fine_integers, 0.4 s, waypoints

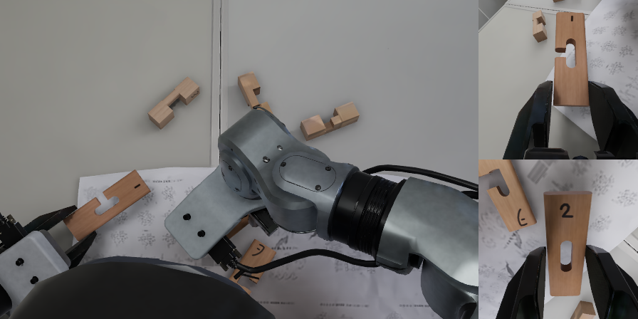R 273 -1 52, 0 4 -100, 66 75 3, 28. L 221 169 59, 76 -47 -45, -64 -67 -38, 28. Camera 72 -23 737, 34 5 -94, 16 -99 0
27314,-77,5165,-11099,-29262,-624,2751,22102,16876,5922,23070,-12497,16225,2768

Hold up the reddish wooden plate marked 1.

28687,-40,8158,-8102,-29018,-1813,0,20674,15627,7542,18321,-18388,19518,0
